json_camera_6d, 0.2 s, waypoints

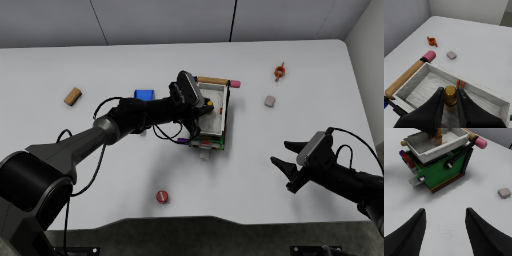R 216 60 737, -62 -32 71, 68 -68 29, 46. L 37 -57 791, 79 -12 61, 40 85 -35, 16. Camera 853, -1 -40 -92
{"right": {"position": [0.216, 0.060, 0.737], "rotation": [-0.391, -0.665, -0.637, 0.676, -0.677, 0.292], "gripper": 0.046}, "left": {"position": [0.037, -0.057, 0.791], "rotation": [0.474, -0.514, -0.715, 0.398, 0.849, -0.347], "gripper": 0.016}}

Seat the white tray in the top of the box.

{"right": {"position": [0.216, 0.060, 0.737], "rotation": [-0.391, -0.664, -0.638, 0.675, -0.678, 0.291], "gripper": 0.047}, "left": {"position": [0.038, -0.054, 0.794], "rotation": [0.463, -0.526, -0.713, 0.399, 0.842, -0.363], "gripper": 0.000}}
